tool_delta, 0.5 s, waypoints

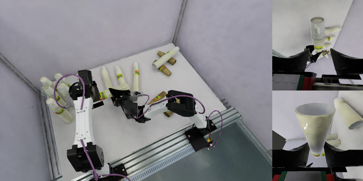R -148 818 481, -47 1 89, -12 99 -8, 47. L -216 759 424, -20 90 38, -36 -42 83, 80. Camera 1002, 0 86 51, 100 0 0

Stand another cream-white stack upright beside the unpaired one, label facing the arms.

R499491500501500502485 L505495553503502501486
